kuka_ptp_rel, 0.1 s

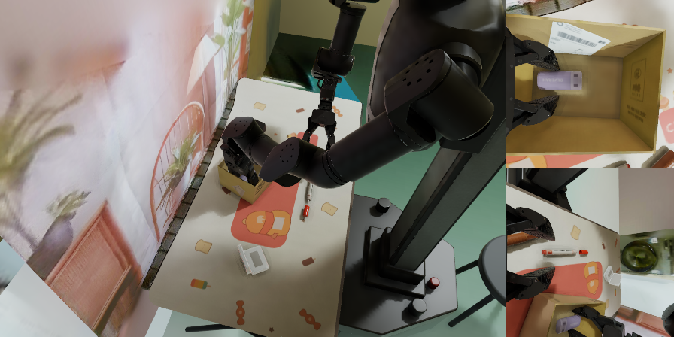R joints -54 -50 132 -78 -32 -39 8, 190 -112 81, -1 83 -55, 100 1 0, 53. L joints -42 6 -72 -50 -26 21 -58, 412 -1 14, -6 -18 -98, -95 33 0, 48. Camera 184 748 1093, 16 -59 -79, -97 -25 0

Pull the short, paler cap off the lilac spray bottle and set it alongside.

R: GRIP(53.4)
L: PTP_REL {A1 0.05, A2 -0.04, A3 -0.06, A4 0.01, A5 -0.06, A6 0.09, A7 0.04}
L: GRIP(23.9)
